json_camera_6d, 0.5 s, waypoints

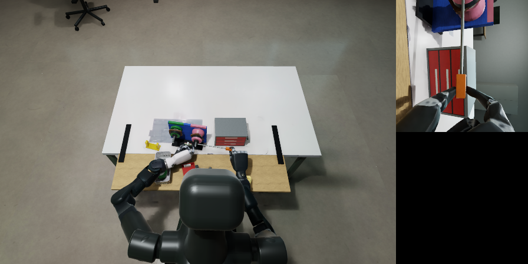R 174 92 1270, -24 -63 74, 2 -77 -64, 12, tips 8 95 172, 9 129 185, -5 90 119, -23 94 124, -42 95 121. L -57 77 1331, 16 -78 61, 99 13 -9, 38, tips -14 106 165, -14 169 173, 1 110 113, 22 112 112, 38 116 113. Camera 1257, -1 -53 -85
{"right": {"position": [0.174, 0.092, 1.270], "rotation": [-0.970, 0.145, -0.197, 0.016, -0.765, -0.644], "gripper": 0.012, "thumb": [0.008, 0.095, 0.172], "index": [0.009, 0.129, 0.185], "middle": [-0.005, 0.090, 0.119], "ring": [-0.023, 0.094, 0.124], "little": [-0.042, 0.095, 0.121]}, "left": {"position": [-0.057, 0.077, 1.331], "rotation": [0.007, -0.612, -0.791, 0.987, 0.129, -0.092], "gripper": 0.038, "thumb": [-0.014, 0.106, 0.165], "index": [-0.014, 0.169, 0.173], "middle": [0.001, 0.110, 0.113], "ring": [0.022, 0.112, 0.112], "little": [0.038, 0.116, 0.113]}}

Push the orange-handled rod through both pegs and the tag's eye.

{"right": {"position": [0.161, 0.092, 1.274], "rotation": [-0.970, 0.143, -0.197, 0.017, -0.769, -0.639], "gripper": 0.000, "thumb": [0.008, 0.095, 0.172], "index": [0.009, 0.129, 0.185], "middle": [-0.005, 0.090, 0.119], "ring": [-0.023, 0.094, 0.124], "little": [-0.042, 0.095, 0.121]}, "left": {"position": [-0.057, 0.077, 1.331], "rotation": [0.007, -0.612, -0.791, 0.987, 0.129, -0.092], "gripper": 0.000, "thumb": [-0.014, 0.106, 0.165], "index": [-0.014, 0.169, 0.173], "middle": [0.001, 0.110, 0.113], "ring": [0.022, 0.112, 0.112], "little": [0.038, 0.116, 0.113]}}
